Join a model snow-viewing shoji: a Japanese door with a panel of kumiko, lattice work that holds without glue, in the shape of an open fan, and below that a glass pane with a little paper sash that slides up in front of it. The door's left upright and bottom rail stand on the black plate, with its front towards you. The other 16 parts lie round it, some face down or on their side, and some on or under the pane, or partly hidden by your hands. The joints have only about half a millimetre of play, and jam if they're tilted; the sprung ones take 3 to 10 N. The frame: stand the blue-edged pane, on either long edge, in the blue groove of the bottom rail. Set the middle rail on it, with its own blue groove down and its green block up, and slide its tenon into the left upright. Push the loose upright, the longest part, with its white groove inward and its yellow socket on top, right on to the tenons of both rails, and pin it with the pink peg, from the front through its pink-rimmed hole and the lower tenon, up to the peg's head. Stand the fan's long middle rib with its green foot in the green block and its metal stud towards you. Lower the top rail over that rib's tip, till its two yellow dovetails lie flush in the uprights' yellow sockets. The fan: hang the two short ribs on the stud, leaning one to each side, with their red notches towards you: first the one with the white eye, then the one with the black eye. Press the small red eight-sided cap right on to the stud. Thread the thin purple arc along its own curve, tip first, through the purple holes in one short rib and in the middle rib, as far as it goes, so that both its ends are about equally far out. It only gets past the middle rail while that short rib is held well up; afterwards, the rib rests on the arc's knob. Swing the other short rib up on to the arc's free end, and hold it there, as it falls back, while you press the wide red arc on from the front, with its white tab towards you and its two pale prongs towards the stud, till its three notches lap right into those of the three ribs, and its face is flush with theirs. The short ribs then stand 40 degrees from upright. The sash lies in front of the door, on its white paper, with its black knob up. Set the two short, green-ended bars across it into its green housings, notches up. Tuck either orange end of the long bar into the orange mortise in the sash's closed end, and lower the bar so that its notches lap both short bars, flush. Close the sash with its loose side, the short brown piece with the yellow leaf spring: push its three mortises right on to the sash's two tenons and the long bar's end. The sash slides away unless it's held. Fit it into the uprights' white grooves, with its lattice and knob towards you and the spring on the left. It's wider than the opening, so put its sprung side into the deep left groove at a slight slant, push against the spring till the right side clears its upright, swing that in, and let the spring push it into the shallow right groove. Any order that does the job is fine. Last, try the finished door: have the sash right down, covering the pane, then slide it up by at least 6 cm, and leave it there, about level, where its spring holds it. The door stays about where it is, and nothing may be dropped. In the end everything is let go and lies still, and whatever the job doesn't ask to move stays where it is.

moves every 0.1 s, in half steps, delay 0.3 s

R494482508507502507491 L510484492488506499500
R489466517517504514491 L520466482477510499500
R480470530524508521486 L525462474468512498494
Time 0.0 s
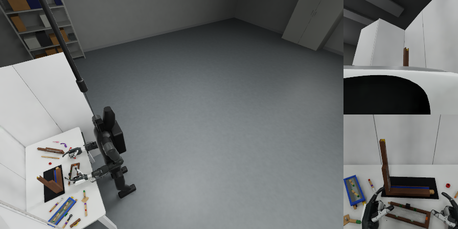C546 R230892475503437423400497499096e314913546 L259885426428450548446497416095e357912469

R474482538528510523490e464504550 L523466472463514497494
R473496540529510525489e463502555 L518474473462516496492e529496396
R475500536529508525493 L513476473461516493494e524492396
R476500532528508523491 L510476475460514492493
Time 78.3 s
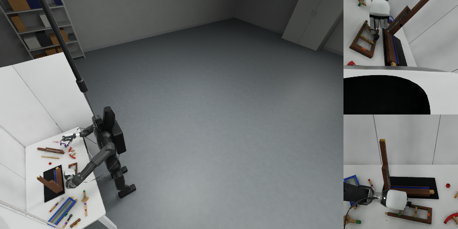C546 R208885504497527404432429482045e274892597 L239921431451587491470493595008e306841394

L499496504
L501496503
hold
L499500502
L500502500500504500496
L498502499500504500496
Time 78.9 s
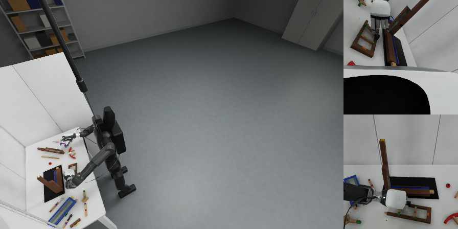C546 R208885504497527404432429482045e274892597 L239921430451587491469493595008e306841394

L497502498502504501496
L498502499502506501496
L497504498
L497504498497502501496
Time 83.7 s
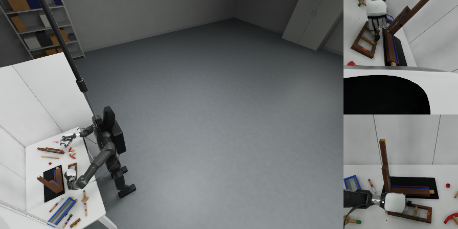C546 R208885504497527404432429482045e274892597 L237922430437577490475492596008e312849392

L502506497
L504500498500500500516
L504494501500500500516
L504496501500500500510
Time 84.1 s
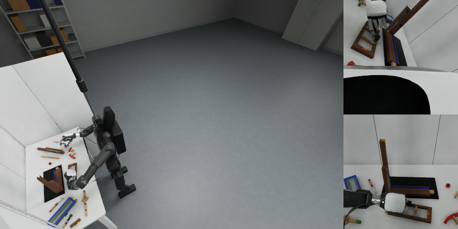C546 R208885504497527404432429482045e274892597 L237922430438577490475492596010e312849392

L503500495499498502505
L508488496
L514478497
L524460500
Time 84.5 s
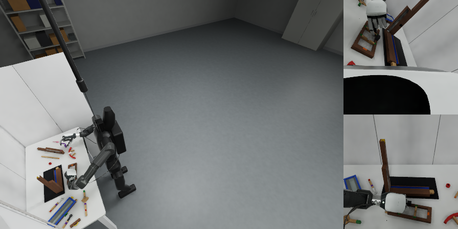C546 R208885504497527404432429482045e274892597 L238922431437577490475492596018e313848391

L530444506e543470469
L516448506501502506500e536480476
L497462501506500506500
L490478501503500507500
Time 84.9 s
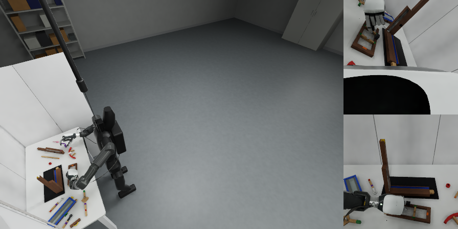C546 R208885504497527404432429482045e274892597 L244921431440579488474495597019e316846389

L491482506
L491480506504502505500
L491480506504502505500
L491484503
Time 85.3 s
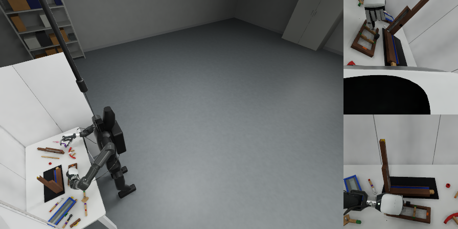C546 R208885504497527404432429482045e274892597 L244918430439579488474494596019e319845387

L493490503
L496492502
L496494502
L497496501
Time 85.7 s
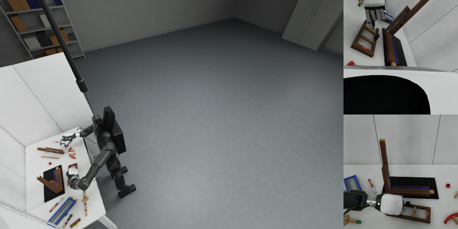C546 R208885504497527404432429482045e274892597 L244917431439578489474493596019e319845387

hold
hold
hold
R496512481508492506500 L514484512510496499506
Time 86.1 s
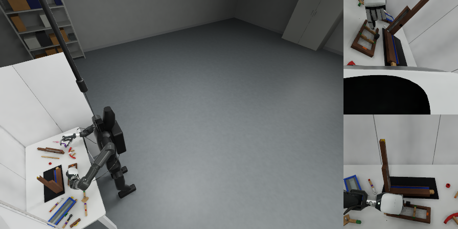C546 R208885504497527404432429482045e273892596 L244916431438578489474493596019e320844386

R492524461518486510500 L528468523523492498506
R476538453528484512500 L531464528530488498508
R463540455532484514500 L529470525533486498507
R451540455533486515496e443494464 L524478521533486498508e552540487
R449538454532486517500e443496456 L520480516533486498507e553546490
R465518469518492510500 L520498509522490496506
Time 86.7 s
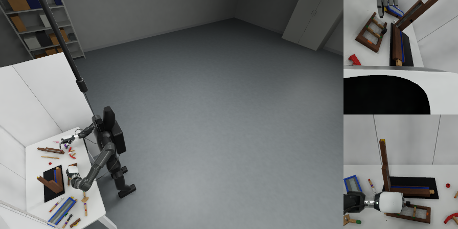C546 R205892497504542409439429465045e267891593 L247908436438578499468475591023e325845384

R469512464519490508500 L522502507522490493507
R466518450525486512500 L518490510529486496506
R465514438529482515494 L516480506533484498507e546540500
R468504433529482515494 L517482504533484498506e550546500
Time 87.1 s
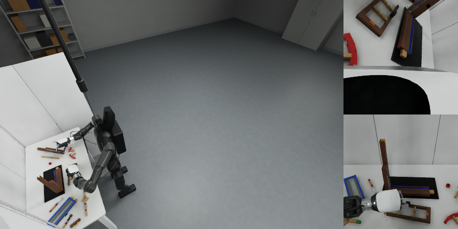C546 R198898490506557418447432449045e256889587 L249904439438578508461460583028e332851383

R477496431529480515494 L519486496534482496507
R484490431529480515500 L521490495535482495506
R491486438529482517495 L519488489534482496507
R495482443528482519500 L516484484532482500506
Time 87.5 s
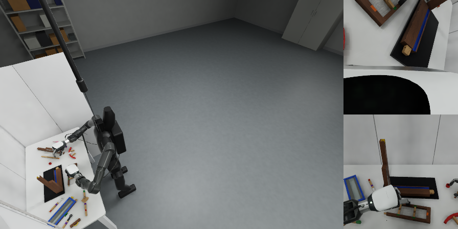C546 R192902479510574433460441429039e246884579 L249897439435574518452442566032e339857383

R500484454528482519495 L517486478532482500507e554542510
R500484461529484522500 L518488473532480500506e559546513
R498490477529488522495 L525494471534480496507
R497494486529490522500 L527498470532480495506
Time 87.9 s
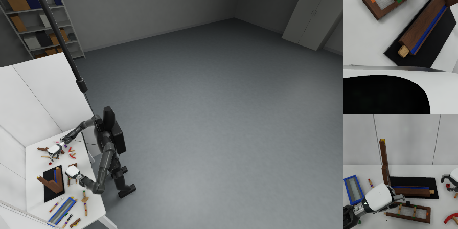C546 R191900469508587451475454415033e236878571 L251892435432568525446429546036e346862384

R493502503529492522500 L526494465530478498507
R488506514530494523500 L524490461529478500506e555534518
R481516535530498523500 L527496456530478498507e560536521
R476522549530500523500 L531502454533476498506
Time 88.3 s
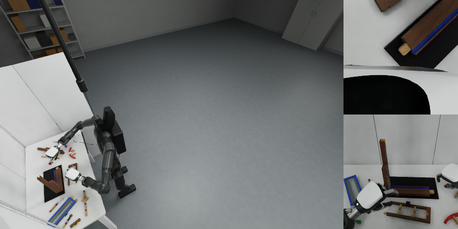C546 R191901467497595469487469406028e231872567 L254888429428562530441422520040e355868386

R474532560528502519500 L533508462527480496505
R475536563524504514500 L530506467521484497500
R475538563521506512500 L528500466520484499500
R476546561518506510500e515510524 L531500458520482499500e549522524
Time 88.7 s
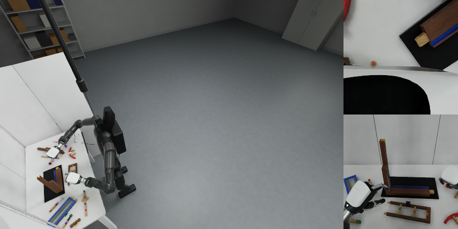C546 R186905475483598489490487401028e230868569 L258886420423556530440420495043e364872389

R480556559516504508500e516516523 L536502454523480498500e556524528
R487546544509504504500 L531510468518484498500
R493522524 L538514468521484497500
R497508508 L543506454526478498500
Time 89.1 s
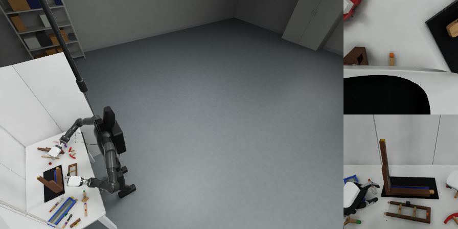C546 R182912486475597501488498401028e231868572 L262882410417550526444420477043e371874391

L533504465516484498500
L532508474511488498500e540512522
L532504471513486499500e540514527
L533508472516486498500
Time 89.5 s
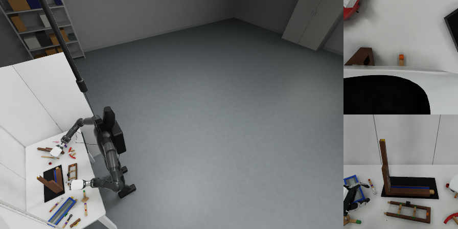C546 R181915488475597503487500401028e232869574 L268884403415548523447425460043e378876394

L527514485514490497500
L523510487511492498500
L521504487508494498500
L518502491507494500500
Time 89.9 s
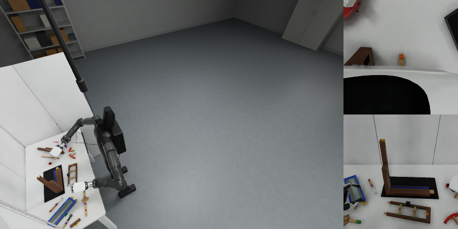C546 R181915488474597503487500401028e232869574 L273884397413546519451429450043e384877397

L517502490506494499500e519510518
L516502491506496499500e518512520
L514506493506496499500
L514508497507496500500
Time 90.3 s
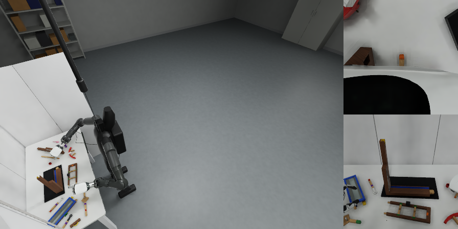C546 R181915488474597503487500401028e232869574 L276883394412545517454431444043e387877399

L509506501
L505504503
L501504506
L499504504
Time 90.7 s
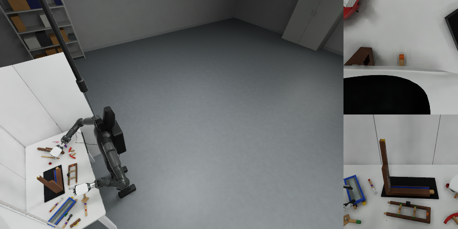C546 R181915488474597503487500401028e232869574 L278883392412544516456432441043e389878400

L501502503
hold
hold
hold
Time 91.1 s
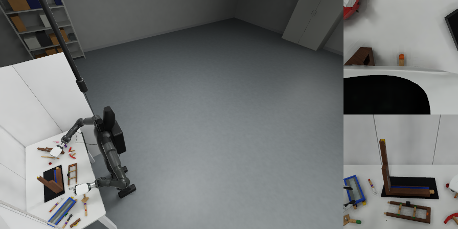C546 R181915488474597503487500401028e232869574 L279883392412544516455433441043e389878401

hold
R500514500
R498526499
R499534497
R502530497
R502522497
R501518498
R502516497
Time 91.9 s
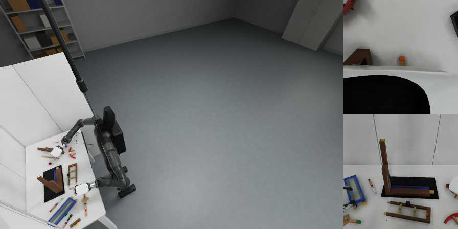C546 R180920488474596503487500401028e233871573 L279883392412544516456433441043e390878401

R501518498501500498493
R499518497501498498493
R499514497
R502508497
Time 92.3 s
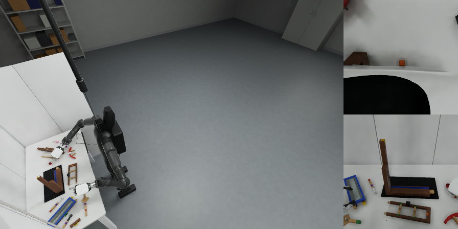C546 R180923489474596504487500401024e233872572 L279883392412544516456433441043e390878401

R504506498
R504506498
R504506498
R504506498501500498481
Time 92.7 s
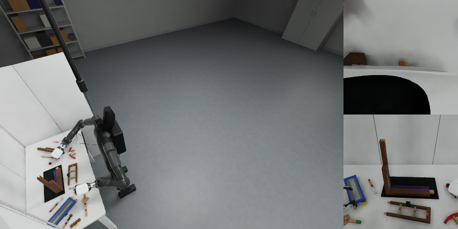C546 R179923488474596503487500401021e233873571 L279883392412544516456433441043e390878401

R504506498500500500481
R503502499500500500495
R503502499500500500495
R503502499500500500495
hold
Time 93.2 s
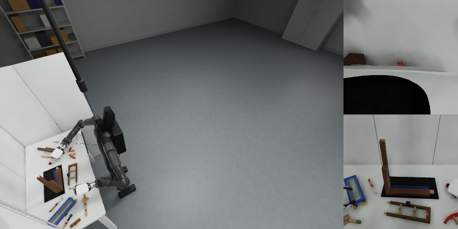C546 R179924488474596503488500401009e233873571 L279883392412544516456433441043e390878401

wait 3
R500484500
R497466501
R495438497497500501495
R487414494496500507495
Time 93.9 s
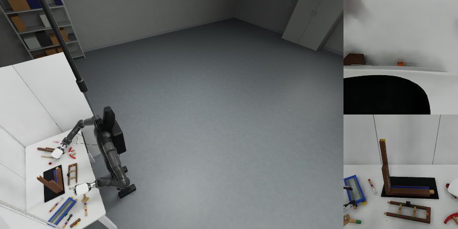C546 R180924488474596504487500401009e233872572 L279883392412544516456433441043e390878401

R484414492494498508495
R486416481490490515495
R486416474488486521495 Le504512512
R488426475488486521495 Le503514514
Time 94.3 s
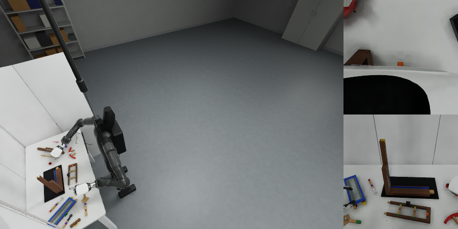C546 R181915488474596504488500401009e232869573 L279883392412544516456433441043e390878401

R490424472489484524495 L501504503
R492420468487482527495 L499504504
R494438477489488519495
R498444477490488518495 L474488509494510498500
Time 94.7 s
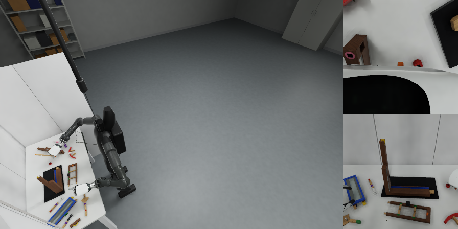C546 R180904483462592495499494400009e230866574 L279883392412544515456433440043e390879402

R502436472490482525495 L449480519491522496500
R510428468488476528495 L441464516484528499500e456490468
R514428468488476528495 L447456507478530500500e459480465
R516434472489476527495 L462452503477528499496
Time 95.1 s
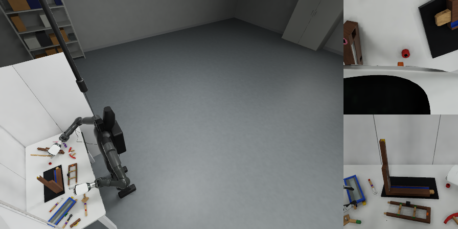C546 R181895478451586485511489401009e230864574 L275884395414546521450434444043e388879401

R521434473489476527495 L470448502475528498500
R524438475491476528495 L476440508472526498500
R528442476491474528495 L479436510469524499500
R533448479492472526495 L479430520468524498500
